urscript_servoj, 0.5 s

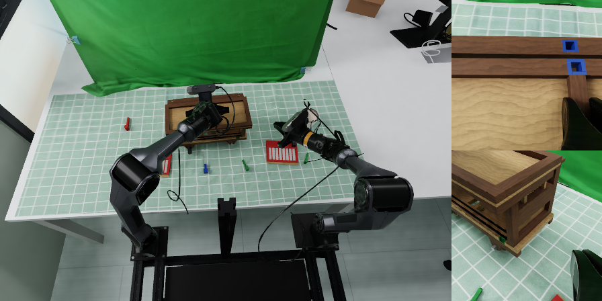R joints -1 81 -32 -72 -39 42, 345 -171 178, 69 59 -42, 67 -74 7, 0. L joints -42 101 -83 39 51 -65, 406 82 201, 65 5 -76, 8 -100 0, 14. Camera -170 45 951, 48 -3 -88, -5 -100 1
servoj([-0.0134, 1.4188, -0.5530, -1.2594, -0.6756, 0.7321]) # right
rq_move(255) # right
servoj([-0.7251, 1.7648, -1.4567, 0.6821, 0.8955, -1.1380]) # left
rq_move(219) # left

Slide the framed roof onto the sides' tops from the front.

servoj([-0.6883, 1.8136, -1.5229, 0.6622, 0.8799, -1.0889]) # left
rq_move(255) # left
